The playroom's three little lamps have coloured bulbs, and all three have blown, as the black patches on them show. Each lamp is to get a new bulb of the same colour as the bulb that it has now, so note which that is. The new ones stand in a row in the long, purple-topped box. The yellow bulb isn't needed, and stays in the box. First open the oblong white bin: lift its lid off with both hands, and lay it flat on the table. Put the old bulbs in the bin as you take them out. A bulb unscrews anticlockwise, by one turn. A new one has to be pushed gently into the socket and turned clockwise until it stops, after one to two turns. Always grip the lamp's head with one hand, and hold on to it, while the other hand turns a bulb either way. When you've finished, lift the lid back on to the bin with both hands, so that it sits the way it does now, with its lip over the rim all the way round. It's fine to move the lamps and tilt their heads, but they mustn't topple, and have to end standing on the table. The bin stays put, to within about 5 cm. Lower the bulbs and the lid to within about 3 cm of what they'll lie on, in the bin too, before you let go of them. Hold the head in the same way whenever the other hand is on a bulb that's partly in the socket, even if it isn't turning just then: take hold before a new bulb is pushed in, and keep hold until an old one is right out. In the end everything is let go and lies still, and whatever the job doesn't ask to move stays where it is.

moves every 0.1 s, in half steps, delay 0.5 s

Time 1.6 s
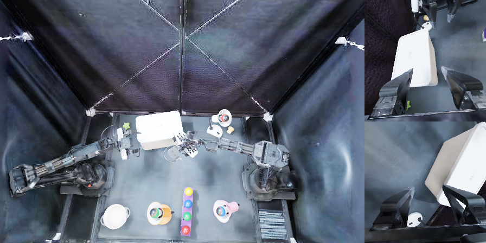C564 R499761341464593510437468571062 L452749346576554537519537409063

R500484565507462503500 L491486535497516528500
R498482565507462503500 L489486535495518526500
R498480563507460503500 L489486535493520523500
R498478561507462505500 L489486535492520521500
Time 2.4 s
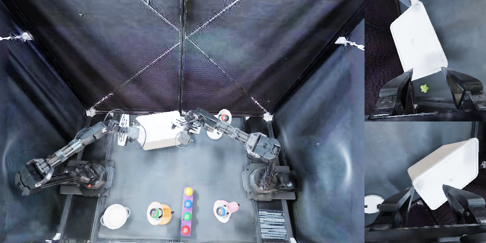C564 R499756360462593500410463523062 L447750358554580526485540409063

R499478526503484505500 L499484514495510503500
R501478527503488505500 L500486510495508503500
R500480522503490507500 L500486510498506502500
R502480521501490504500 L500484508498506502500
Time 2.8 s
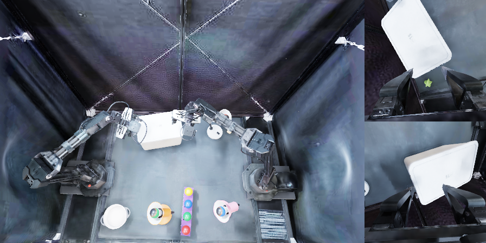C564 R499754369462592496408462502062 L445750363546587516470533411063

R502480523501490504500 L500484508498506502500
R504480521501490504500 L500484508498506500500
R503480515501494504500 L501486504514536501500
R502482511 L501486504528564503500
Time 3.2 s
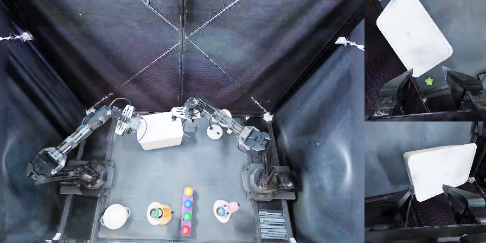C564 R498753372461592493408461491062 L445750366543590511463528412063

R501486506 L504486501536578503500
R501486506 L504486501536580503500
R503488507 L502486498538580503500
R503486507 L503486496536580503500
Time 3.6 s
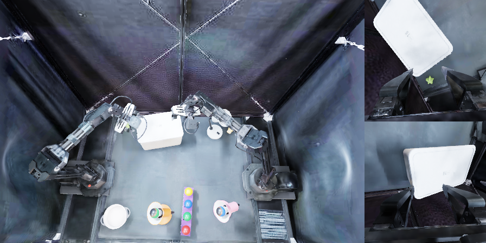C564 R498752375461592491410460483062 L444749367541591507456527415063

R503488507 L500488498522548500500
R501490504 L499490494508518500500
R500494500 L499490494
L499490494
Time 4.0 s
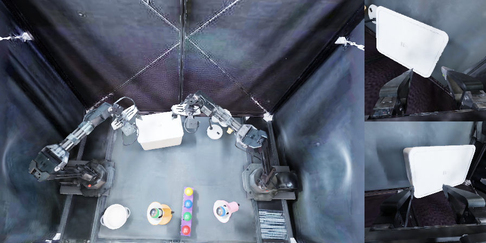C564 R498752375461592491410460483062 L444749367541591507420539454063

L499490494
L499490494
L501494496
L501496496
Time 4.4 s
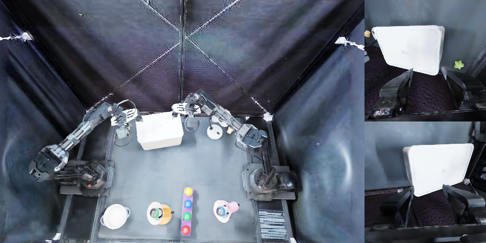C564 R498751376460591491410459483062 L444749368541591507411541483063

hold
hold
hold
hold
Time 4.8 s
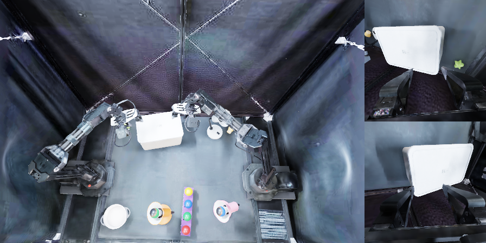C564 R498750376460591491410459483062 L444748367541591508411542483063

R502506500 L500508502
R502514502 L500518502
R505530507502502500500 L499534504
R509544508 L499546504502500500500
